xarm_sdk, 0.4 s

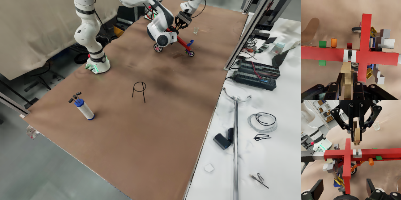R 429 -111 205, -28 85 -44, 89 6 -45, 81. L 455 43 208, -43 -5 -90, -89 -12 43, 21. Camera 855 -1124 852, -29 49 -82, 87 49 -2
right.set_servo_cartesian([429.1, -111.0, 205.2, -134.2, -50.8, 55.1])
right.set_gripper_position(787)
left.set_servo_cartesian([455.2, 43.0, 207.9, 154.5, 0.3, -82.3])
left.set_gripper_position(204)

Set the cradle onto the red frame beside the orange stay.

right.set_servo_cartesian([431.0, -109.6, 207.3, -134.5, -50.8, 55.2])
right.set_gripper_position(790)
left.set_servo_cartesian([448.3, 37.5, 192.8, 153.9, 0.5, -86.8])
left.set_gripper_position(3)
